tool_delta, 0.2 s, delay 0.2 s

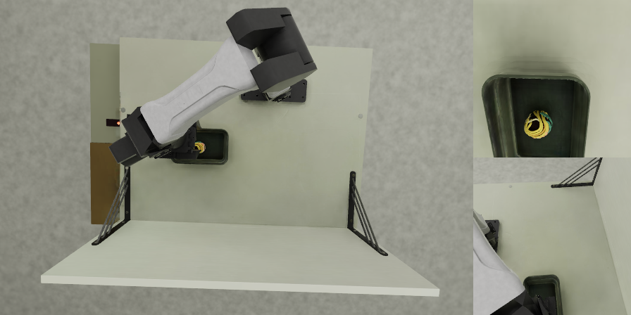R -101 632 -3, 3 100 -7, 4 6 100, 56. Camera 717, 1 100 -8, 100 -1 0

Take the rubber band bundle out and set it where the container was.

R501487494493500502499
